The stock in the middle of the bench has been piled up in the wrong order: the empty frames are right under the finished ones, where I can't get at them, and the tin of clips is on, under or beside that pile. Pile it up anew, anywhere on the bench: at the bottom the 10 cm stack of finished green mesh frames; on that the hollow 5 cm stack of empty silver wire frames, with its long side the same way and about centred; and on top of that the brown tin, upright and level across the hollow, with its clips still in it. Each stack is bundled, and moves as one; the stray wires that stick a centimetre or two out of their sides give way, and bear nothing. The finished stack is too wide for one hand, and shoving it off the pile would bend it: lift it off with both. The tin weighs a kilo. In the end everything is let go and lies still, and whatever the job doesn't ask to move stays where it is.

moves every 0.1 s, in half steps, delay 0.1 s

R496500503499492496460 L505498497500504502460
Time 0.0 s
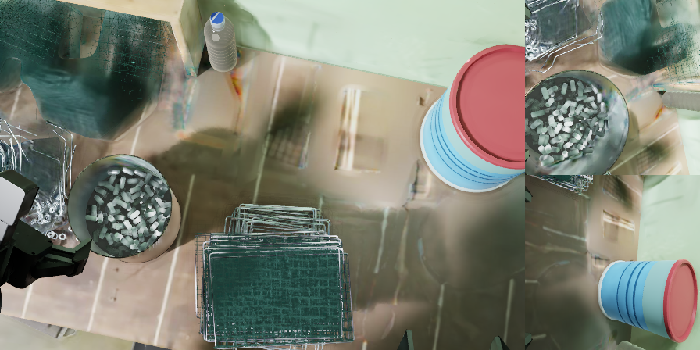C578 R562729248504560580600500494107e548664124 L433729280529582549587499450107e406677175

R491498504499486494460 L513496493503510504460
R483494508498474488460e584496503 L524494489505518505460
R476492513497464484460e608496510 L531492483506524507460
R471490516498454480460 L543490479506532509460
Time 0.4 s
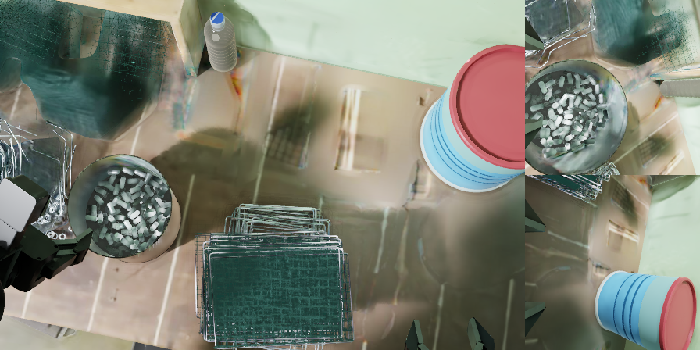C578 R560728248497562578599494508060e559663125 L436728279531582548582503443060e402674175

R467490517498450480460 L552490475508538511460
R469490517496448478462 L555490470509542512462
R469488519497448478475 L555492468507542513476
R470486521497450478492 L557492470508542511492
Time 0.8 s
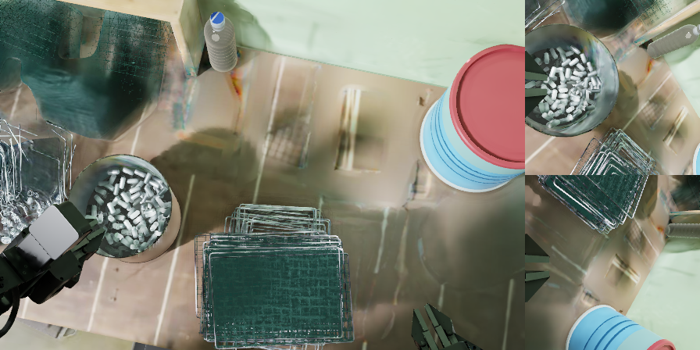C578 R554727251479566572588481544004e579663132 L446725274537582544563513423004e392667177

R469490519496450478500 L557494472508542511500
R467488519497448478500 L555496470509540512500
R469488519497448478500 L557494472509542512500
R469488519497450478500 L557496472508540511500
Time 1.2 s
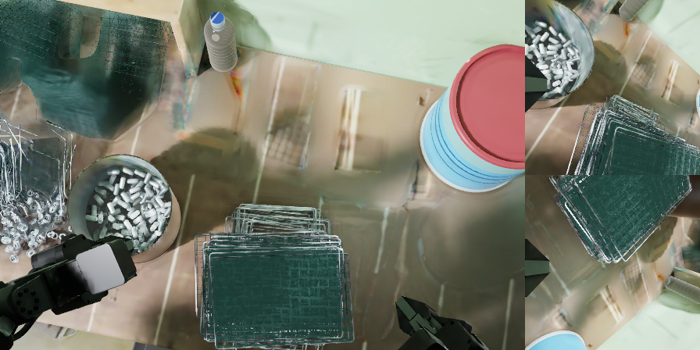C578 R547726253465573558562471573000e597662146 L457724269542583538536524410000e382662187

R472488520499450478500 L552496475508538511500
R473488518498452480500 L547498478508534509500
R477490519498456482500 L541498481508530507500
R481492518499464486500 L535498482505524505500
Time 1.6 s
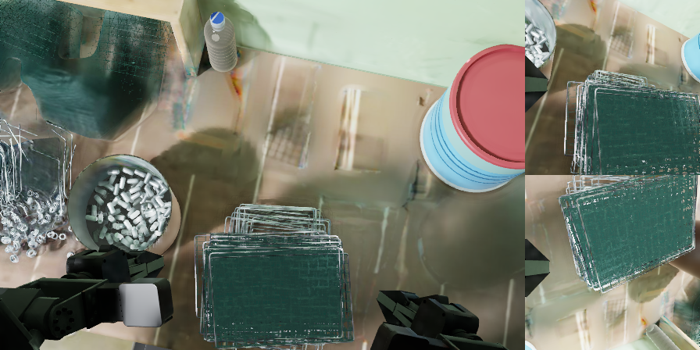C578 R541724256458581542527467590000e608661162 L466724265544584532510531405000e377659200

R485494515500472488500 L530498486503520505500
R490496510500480490500 L521498492503516504500
R491496508501486494500 L515498495502512502500
R495498505502494498500 L508500498
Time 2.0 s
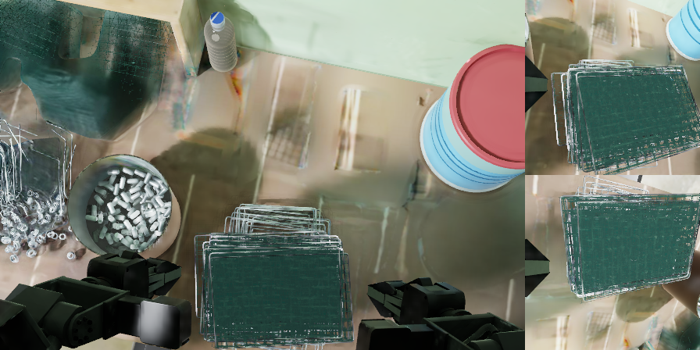C578 R538723258458584533507466594000e610662170 L472723262546584528496534406000e376659208

hold
hold
hold
hold
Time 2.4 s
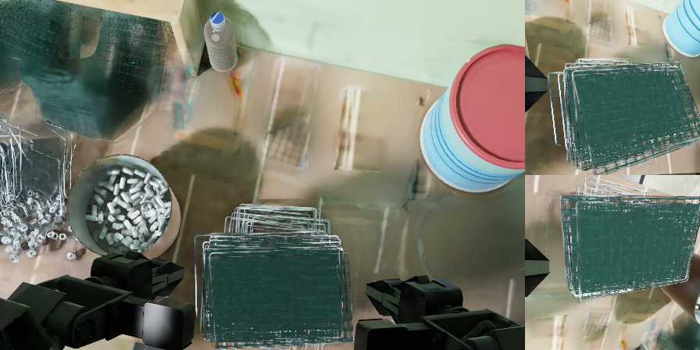C578 R538723258458585533505466594000e610663171 L472723262546584528495534406000e376660209

R498520502 L502520500
R497538505 L506538501
R493556504 L513556501500498502500
R489564504 L519564502
R476542501 L532542497
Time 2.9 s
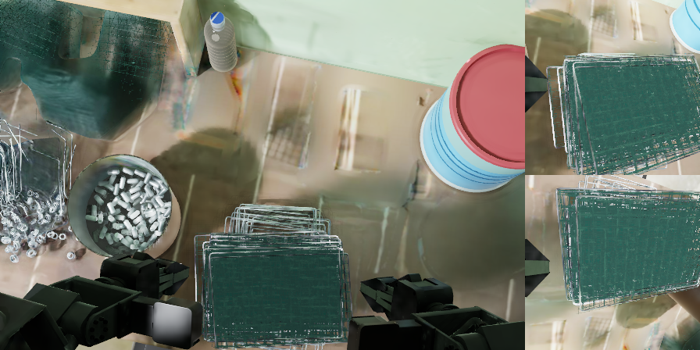C578 R537732259458584534505465594000e607666172 L474732262545585529495534406000e380664208

R463516499 L538516496
R461500500 L540498496
R467494497 L535494493
R470470494 L529470492
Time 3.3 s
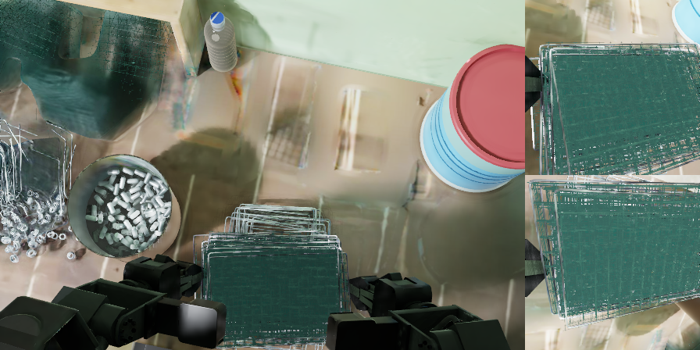C578 R533736260460585534506465594000e603671173 L478736263543586529496534406000e385671209

R470448492499494506500 L526448488499504494500
R469438496501492506500 L525438495502504491500
R471440496501494506500 L527442494502504491500
R468458494504494507500 L525462491500506492500
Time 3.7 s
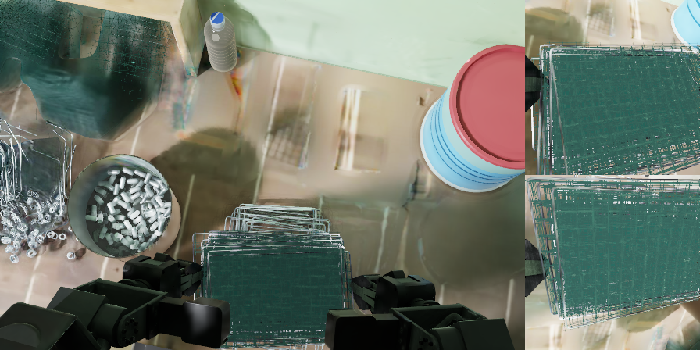C578 R533730260462587533506467594000e603671174 L479730262541586530497534406000e386672210

R470476494504494507500 L527476492500506492500
R470484492502494508500 L527482490500506492500
R470484492502494508500 L527482490500506492500
R470484492502494508500 L525484491500506492500
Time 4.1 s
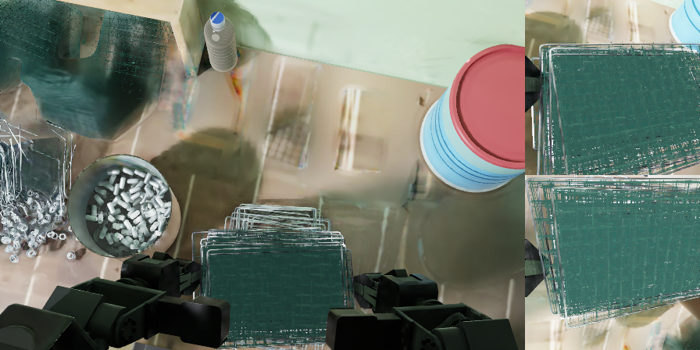C578 R533728260462586533506467594000e604671174 L479728263541586530496534406000e386671211

R467484490502492508500 L525484491500506492500
R467484490502492508500 L525484491500506492500
R467484490502492508500 L525484491500506492500
R467484509502494508500 L526484509500506492500
